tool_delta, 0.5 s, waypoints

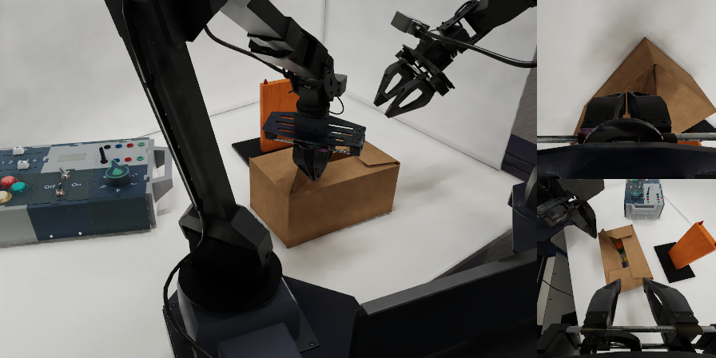R 224 379 812, -69 71 -16, -22 0 98, 39. L 78 429 655, 11 97 23, -92 1 39, 0. Camera 586, 0 56 83, 100 0 0

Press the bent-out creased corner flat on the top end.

R500500500500500500501 L500502503499500501500
